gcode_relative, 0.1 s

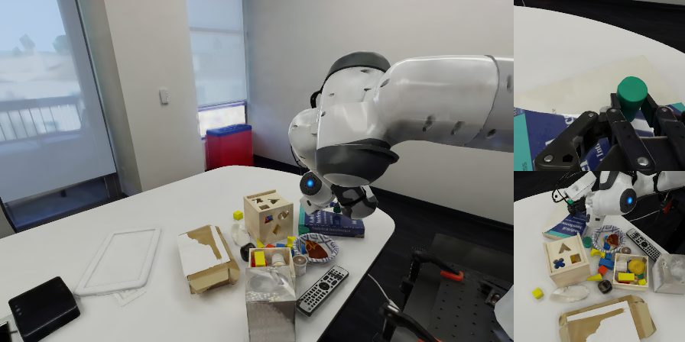R 524 -395 98, 9 -82 -56, -99 -11 1, 29. Camera 155 518 612, 60 -71 -37, -77 -63 -4

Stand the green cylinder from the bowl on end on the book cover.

G91 G1 X-0.3 Y-0.4 Z-0.9 A0.0 B0.0 C0.0 S0.0
